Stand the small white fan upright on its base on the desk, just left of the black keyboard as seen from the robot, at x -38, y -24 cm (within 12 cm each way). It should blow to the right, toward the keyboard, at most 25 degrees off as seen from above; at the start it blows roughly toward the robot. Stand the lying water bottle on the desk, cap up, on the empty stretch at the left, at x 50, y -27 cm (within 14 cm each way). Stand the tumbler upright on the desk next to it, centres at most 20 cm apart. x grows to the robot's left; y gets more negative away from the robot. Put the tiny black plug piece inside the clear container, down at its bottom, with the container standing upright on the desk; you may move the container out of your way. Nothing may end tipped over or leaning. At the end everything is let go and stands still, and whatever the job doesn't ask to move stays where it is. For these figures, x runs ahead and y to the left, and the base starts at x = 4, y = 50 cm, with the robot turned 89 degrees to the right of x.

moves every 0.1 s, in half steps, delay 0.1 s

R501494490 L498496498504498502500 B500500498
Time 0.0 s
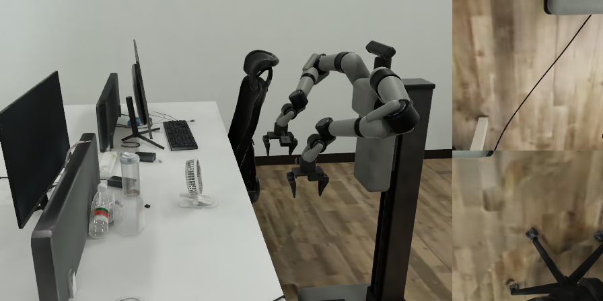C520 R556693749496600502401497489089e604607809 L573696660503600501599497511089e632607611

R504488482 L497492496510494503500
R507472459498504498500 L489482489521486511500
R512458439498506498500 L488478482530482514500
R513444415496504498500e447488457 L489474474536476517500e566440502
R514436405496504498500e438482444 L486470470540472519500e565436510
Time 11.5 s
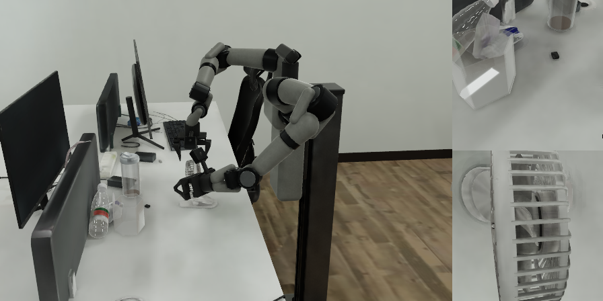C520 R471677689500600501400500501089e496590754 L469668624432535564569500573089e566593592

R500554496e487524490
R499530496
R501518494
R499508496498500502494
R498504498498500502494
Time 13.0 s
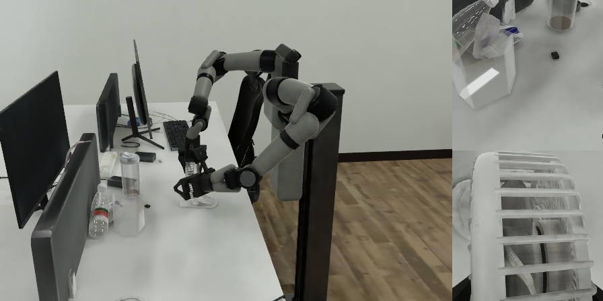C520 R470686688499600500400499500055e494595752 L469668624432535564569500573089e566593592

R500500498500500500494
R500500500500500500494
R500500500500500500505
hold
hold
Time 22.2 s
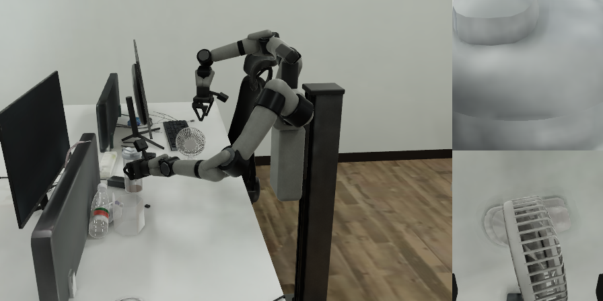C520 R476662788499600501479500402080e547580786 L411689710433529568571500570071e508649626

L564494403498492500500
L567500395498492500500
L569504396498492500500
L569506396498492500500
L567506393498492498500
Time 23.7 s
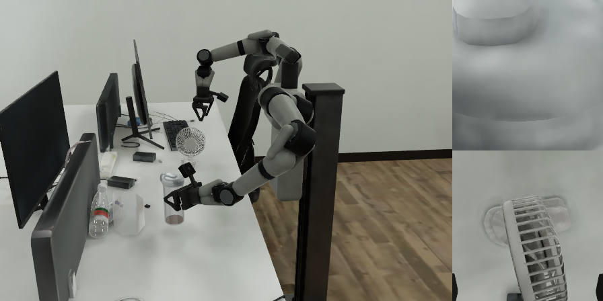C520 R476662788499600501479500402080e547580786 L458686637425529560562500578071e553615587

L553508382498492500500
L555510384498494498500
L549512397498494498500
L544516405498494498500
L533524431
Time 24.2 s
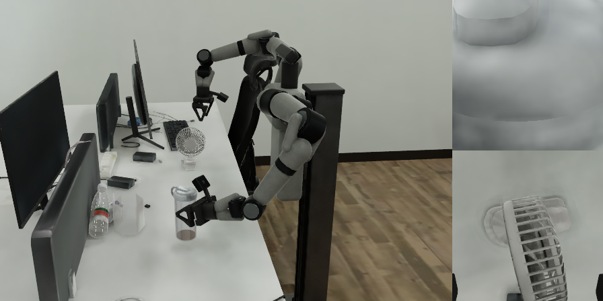C520 R476662788499600501479500402080e547580786 L469687613422529556559501581071e558608587

L524532449
L513530477
L501526492
L496514501
L496506500
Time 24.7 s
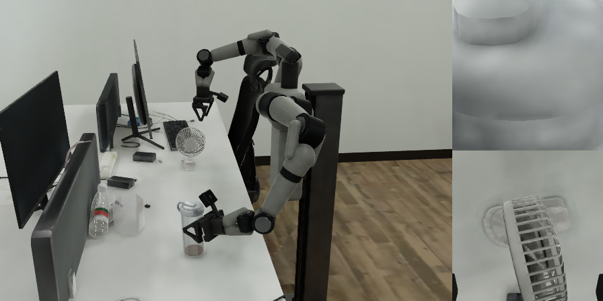C520 R476662788499600501479500402080e547580786 L473695605422530555557500582071e558612587

L499502496
L500502496
L500502496
L500502496
L500502496
L500502496
L500502496
hold
L502502498500498500520
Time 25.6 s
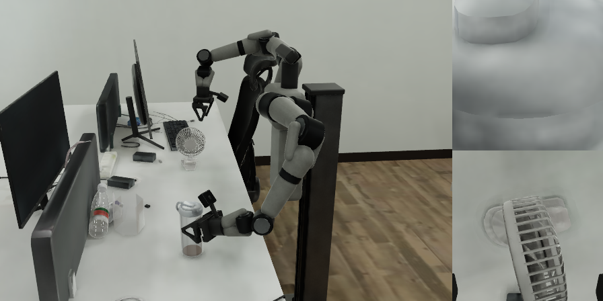C520 R476662788499600501479500402080e547580786 L473695605422530555557500582071e557613587

L502500498500498500520
L500500500500500500514
hold
hold
hold
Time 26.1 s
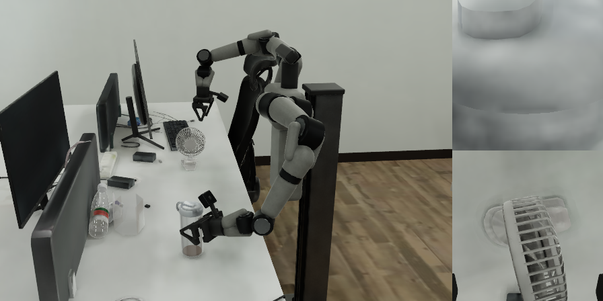C520 R476662788499600501479500402080e547580786 L473696605422530555557500582089e558612587

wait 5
L509496495
L515490490
L529478477
L544472471
L544452467497502496500
L541436475493504495500
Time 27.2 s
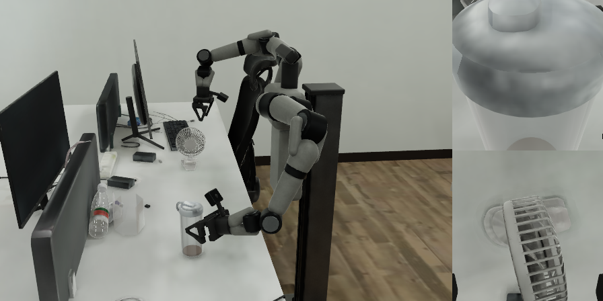C520 R476662788499600501479500402080e547580786 L481691599423531555558501581089e561604589

L524410483485510492500
L509396489479512489500
L494388503473516487500
L488392513472520484500
L469412537469522486500
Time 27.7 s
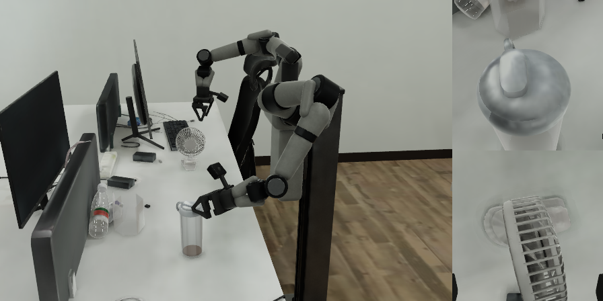C520 R476662788499600501479500402080e547580786 L483668598433550556567507574089e568585595

L461438552470520484500
L448470580472522484500
L439488589470520484500
L431496598470520484500
L430500606472522484500
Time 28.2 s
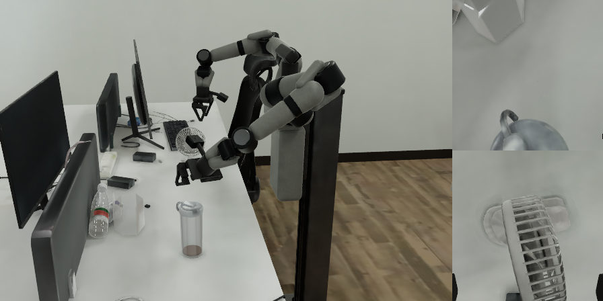C520 R476662787499600501479500402080e547580786 L469660614453574547580514558089e567582597

L432508606476522485494
L436516609476522485494
L447536616480522481489
L451540621482522482489
L450540625484522484489e361602531
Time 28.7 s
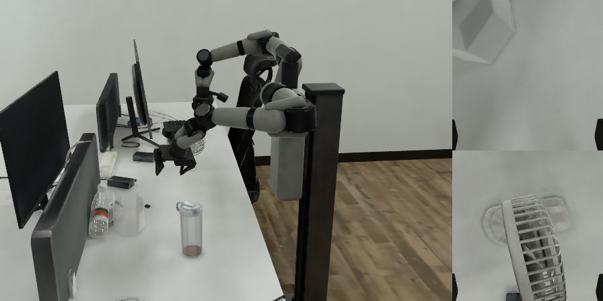C520 R476662787499600501479500402080e547580786 L454664633469589532589516542077e549603588

L446534624484522486489e363544562
L434514609477522491489
L430510608477522493489
L450534611478520485489
L453542605480518485489
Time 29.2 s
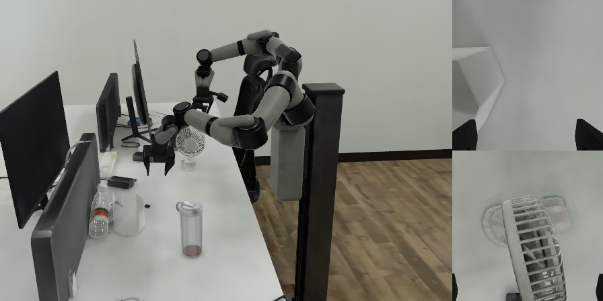C520 R476662787499600501479500402080e547580786 L439677661488598516597508522052e516618606

L454552595481516488493
L456558591483516490500
L470564579487514490500
L477564572489512491500
L486546551493508493500
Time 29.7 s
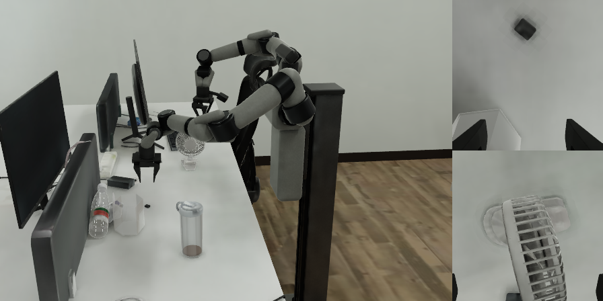C520 R476662788499600501479500402080e547580786 L427691679496600501599504511045e499621629

L496536536495506493500
L502516518
L503506506
L508504503
L508504503
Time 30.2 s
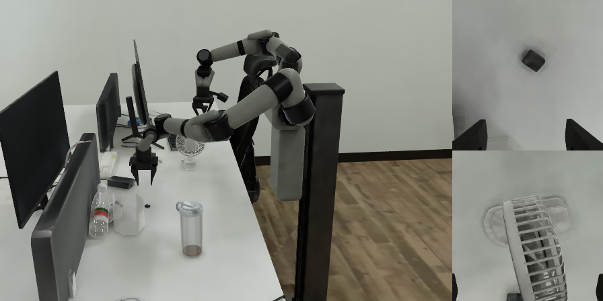C520 R476662788499600501479500402080e547580786 L426696683498600499600502509045e496623637

L506504503
L504502502
L504500502
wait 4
L500506500500508500495
L500512500500516500495
L500524498500530500495
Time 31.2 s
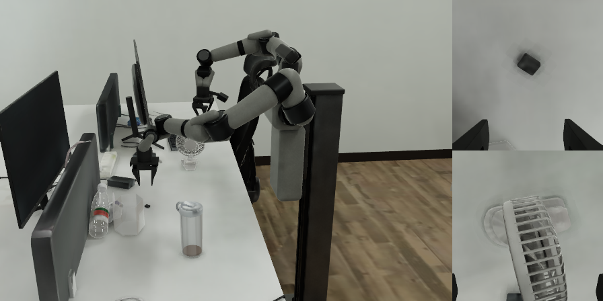C520 R476662788499600501479500402080e547580786 L427696685499600499600501505042e496623637

L501534494500540500500
L503540494500544500500
L501542492500546502500
L497542490500544502500
L495542491500542502500
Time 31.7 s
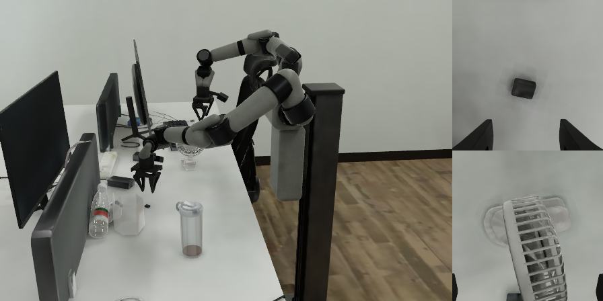C520 R476662788499600501479500402080e547580786 L428706686500600500593500462038e498627635

L495546493500530502500
L496548500500518502500
L497542506502510502500
L497536510
L493522507
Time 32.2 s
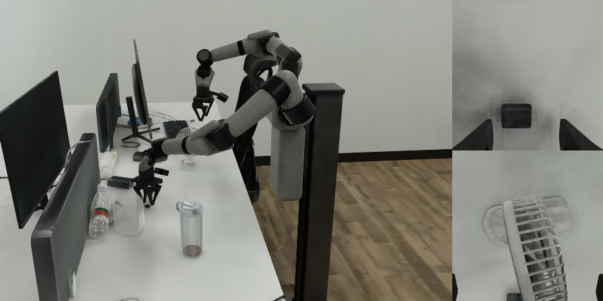C520 R476662788499600501479500402080e547580786 L428716684500600499585499448038e498631636

L493512505
L493502505
L493498505
L494498503502500502495
L493498505501500504495
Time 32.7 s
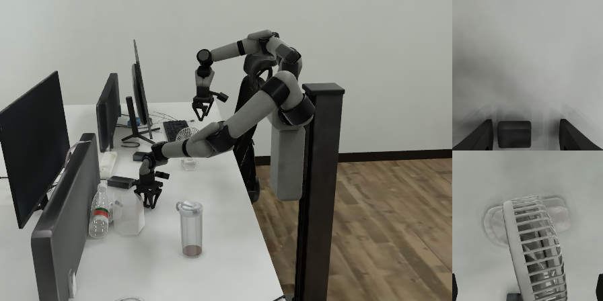C520 R476662788499600501479500402080e547580786 L429719684500600498585499448036e498632637

L494498503502500502492
L492498503502498502492
L496500501502500502492
L498498504502500502492
L498498500502500500492
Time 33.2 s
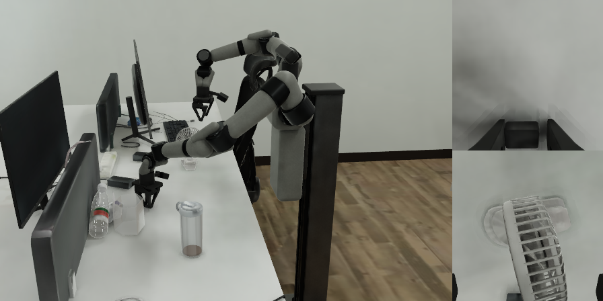C520 R476662788499600501479500402080e547580786 L428719684499600499585500447021e498632637

L498500500500500500492
L500500500500500500492
L500500500500500500495
L500500500500500500495
L500500500500500500506
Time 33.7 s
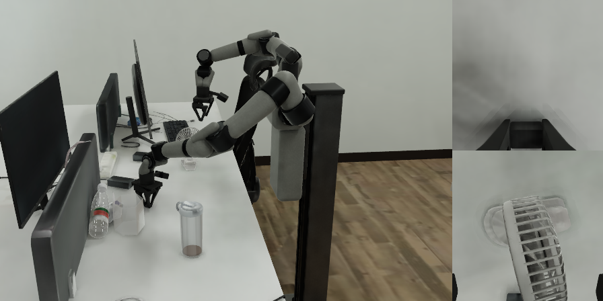C520 R476662788499600501479500402080e547580786 L428719685499600499585501447018e498632637

hold
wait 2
L500492500
L500486500
L501466494
L499448490
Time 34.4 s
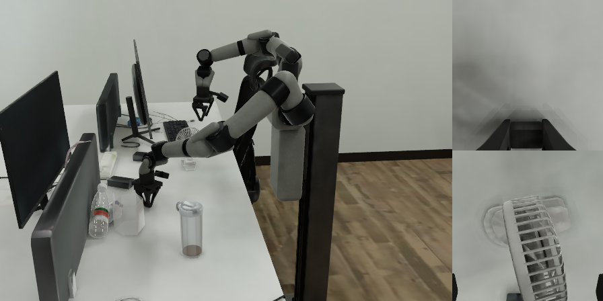C520 R476662788499600501479500402080e547580786 L428717685498600500585501447018e498630635

L495424477498496500500
L494412469
L491402457498496498500
L488396450500494498500
L487410442500494500500
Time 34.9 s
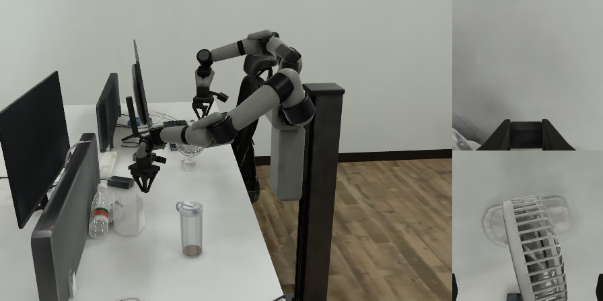C520 R476662788499600501479500402080e547580786 L426696678499600500587501450018e500621628

L489424438498496500500
L489452426498494498500
L488470420500494498500
L484488413500494498500
L483496405499492496500e510484485
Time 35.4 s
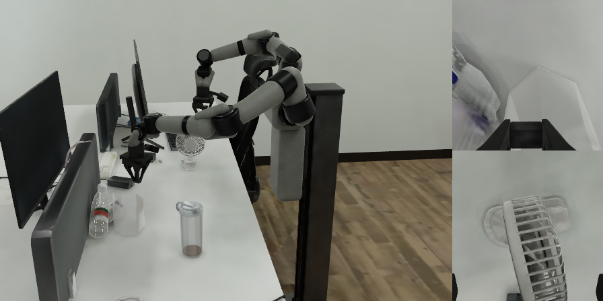C520 R476662788499600501479500402080e547580786 L421684661497600500588502452018e503614621

L487500412499492496500e507484493
L487498426500494498500
L489496454
L492496471
L496498485
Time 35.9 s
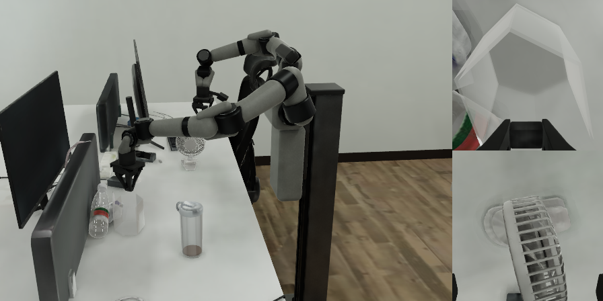C520 R476662788499600501479500402080e547580786 L419684646499600499590500456018e504612619

L497500492
L499500496
L499500496
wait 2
L499510496
L499518496500498500500
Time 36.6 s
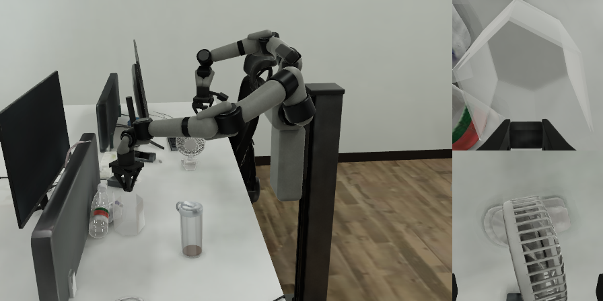C520 R476662788499600501479500402080e547580786 L418684645499600499590500456018e504613620

L496542498500496500500
L496558501
L498568504500498500500
L500568504
L499562508
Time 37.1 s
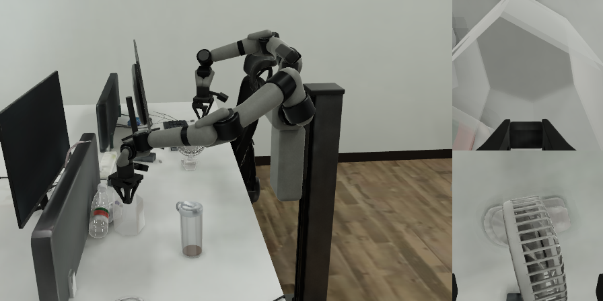C520 R476662788499600501479500402080e547580786 L417698643499600498591500459018e502619622

L501560510
L501550508
L501542508
L499526508
L497516508
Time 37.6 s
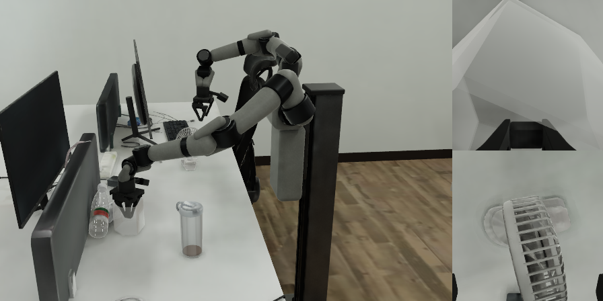C520 R476662788499600501479500402080e547580786 L418709643499600498591500459018e501625625

L497506506
L497500506
L499500506
L499500506
L499500506
L500500504
L500500504
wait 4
L500500502500498500514
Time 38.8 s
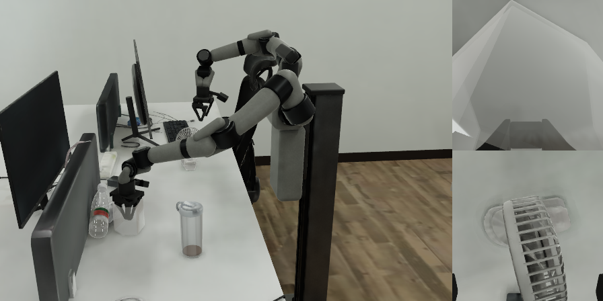C520 R476662788499600501479500402080e547580786 L417710643499600499591501458018e500625625

L500500500500498500507
hold
hold
hold
hold
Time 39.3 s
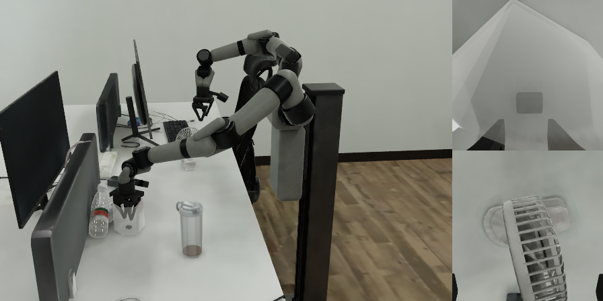C520 R476662788499600501479500402080e547580786 L417710643499600498591501459025e501625625

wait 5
L500490500
L500478500
L502454502
L500434496
L499414492
L501406492
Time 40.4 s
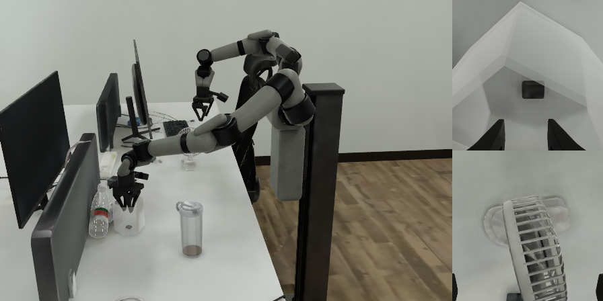C520 R476662788499600501479500402080e547580786 L417699645498600500591502459025e502620622

L500412500500496502500
L495420505501492506500
L492442519505482511500
L486456529506474517500
L477472543509470525500
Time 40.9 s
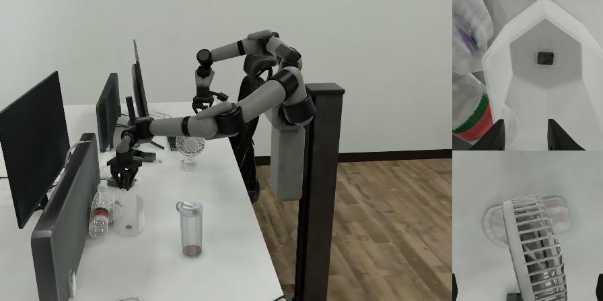C520 R476662788499600501479500402080e547580786 L414681648489599502595511472025e504612619

L474478549511466528500
L474484551512464530531
L475488555512464530531
L477496560513466528520
L478502566513468526500
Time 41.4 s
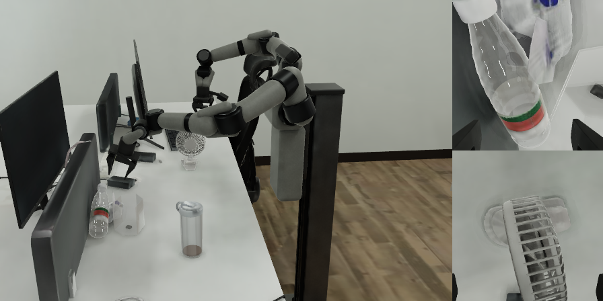C520 R476662788499600501479500402080e547580786 L406676659460592502592539506055e504614620

L480504562513470524500
L479498556513474522500
L487500543510482515500
L494502532507488509500
L498500520504496502500
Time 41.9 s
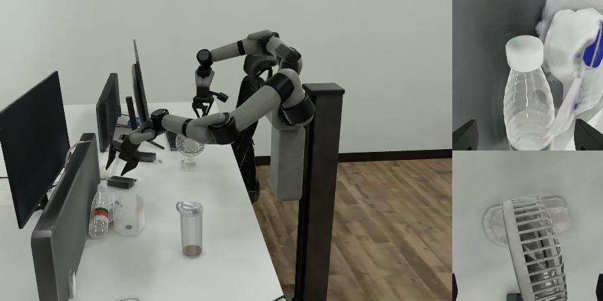C520 R476662788499600501479500402080e547580786 L402677669445584499580553528056e500622626

L501498512
L500496504
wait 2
L494508503
L487516504500498500500
L473536505
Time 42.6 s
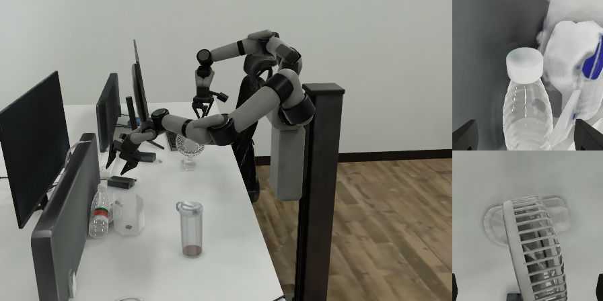C520 R476662788499600501479500402080e547580786 L401677671445584500580553529056e499625629

L461552507500496500500
L455560507
L457562509500498500500
L465554510
L475544509
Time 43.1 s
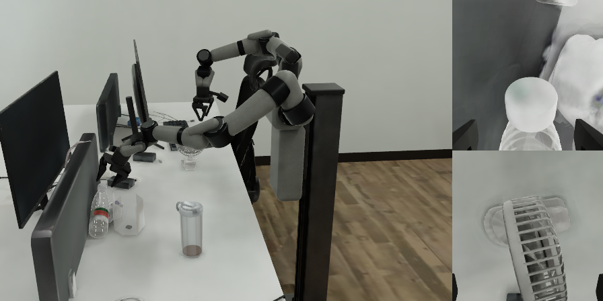C520 R476662788499600501479500402080e547580786 L390691670446584498579552531056e495629640

L483526510
L489514507
L493504505
hold
L498500498498500502460
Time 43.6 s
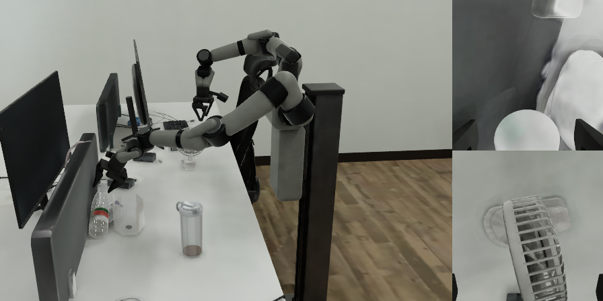C520 R476662788499600501479500402080e547580786 L388695672446584499580552531056e494631646

L498500498498500502460
L498500498498500502460
L500502498498500502469
L500500498498500502469
L500500500500500500469
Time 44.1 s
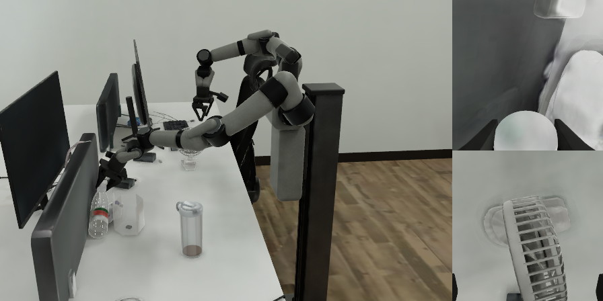C520 R476662788499600501479500402080e547580786 L388695672445583498579553531032e494630646

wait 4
L500492500
L500486500
L500466500
L502448500
L503424494506498501490
L505412489510496503490
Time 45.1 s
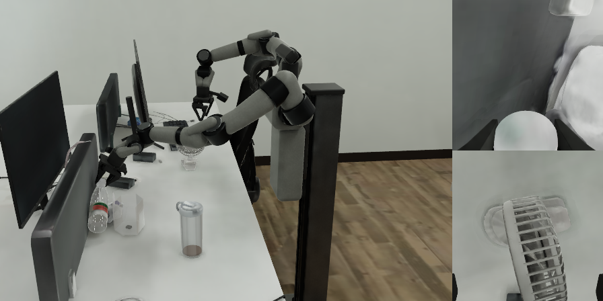C520 R476662788499600501479500402080e547580786 L388688671445583498579553531032e495628643

L511402473512496503490
L517398464516494504490
L525406443518492504490
L533414427520492504490
L544430407519492506490
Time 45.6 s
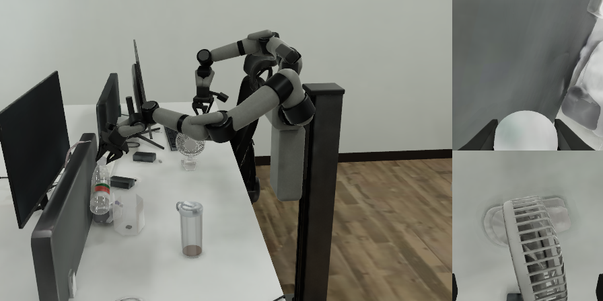C520 R476662788499600501479500402080e547580786 L393662663440580507574552542032e501621625

L551442397521490507490
L556454390522490505490
L558460388522490505490
L558452392519490506490
L557452398519492506490
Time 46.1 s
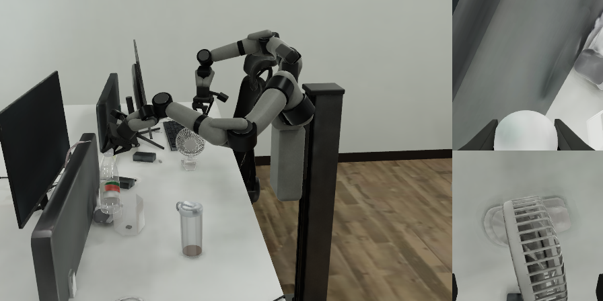C520 R476662788499600501479500402080e547580786 L404648641435574517568547556032e515620604

L561466401523492507490
L565478399525490509490
L574506402527488507490
L580524405530488506490
L584538406530488506490e623482463
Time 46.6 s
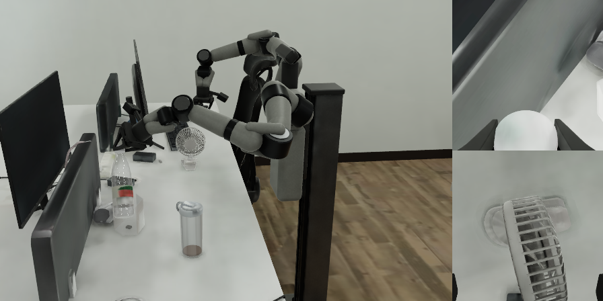C520 R476662788499600501479500402080e547580786 L420638618426561528559539571032e538622588

L586544406530488506490e611578483
L594554411534490504490e599656510
L610568411546492504490e605690533
L622570396550488506490e606680552
L614568393548484506490e591640560
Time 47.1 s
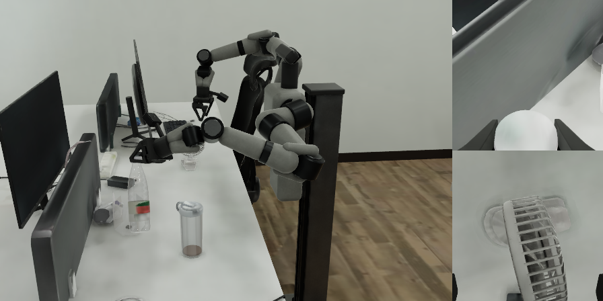C520 R477662788499600501478500402080e547580786 L440640594417543536548523584032e562640588

L590554406541486507490
L574528420535490510490
L554522438525494511490
L542534457519496508490
L522548483512498503490
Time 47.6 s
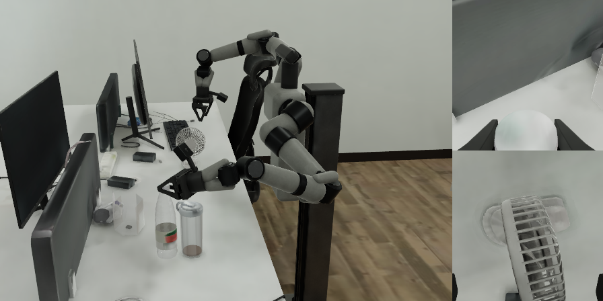C520 R476662787499600501479500402080e547580786 L458651574411528536538503592032e575660598

L511556493506500501490
L502556502
L504554497e504522517
L502546500e502520516
L502536500
